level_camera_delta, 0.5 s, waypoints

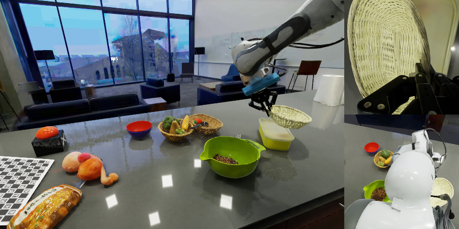R 445 280 733, 47 87 -16, -83 50 24, 8. Camera 416, -1 35 94, 100 4 0

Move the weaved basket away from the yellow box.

R692519576503499500492
